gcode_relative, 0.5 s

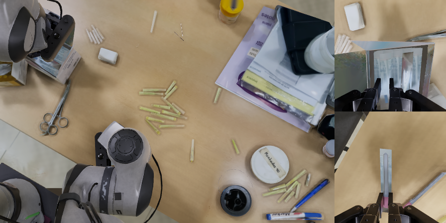R 273 71 13, 0 0 -100, 84 55 1, 12. L 424 437 96, 0 1 -100, -100 1 0, 17. Camera 240 -39 1095, 18 10 -98, 48 -87 0

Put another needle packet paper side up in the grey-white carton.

T1 G91 G1 X0.0 Y0.0 Z0.0 A0.0 B0.0 C0.0 S0.0
T2 G91 G1 X-17.3 Y-0.7 Z1.4 A0.0 B-0.2 C0.1 S0.0
